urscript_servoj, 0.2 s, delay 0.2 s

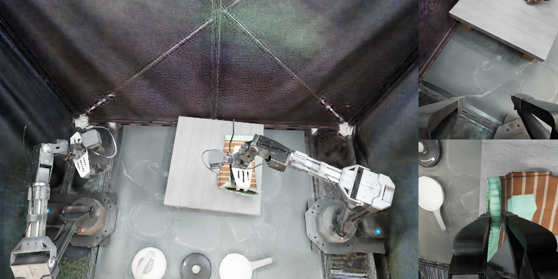R joints -23 3 -2 17 82 -24, 95 -71 231, -23 24 -94, 97 2 -23, 10. L joints 97 -49 42 -33 86 70, 164 369 245, 23 -53 -82, -90 -43 2, 60. Camera -211 2 1234, 42 1 -91, 3 -100 0
servoj([-0.4033, 0.0498, -0.0315, 0.3017, 1.4282, -0.4167]) # right
rq_move(213) # right
servoj([1.6921, -0.8550, 0.7300, -0.5699, 1.4932, 1.2297]) # left
rq_move(4) # left

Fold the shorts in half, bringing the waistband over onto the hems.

servoj([-0.6358, 0.2453, -0.3747, 0.4431, 1.7076, -0.5351]) # right
rq_move(255) # right
rq_move(0) # left
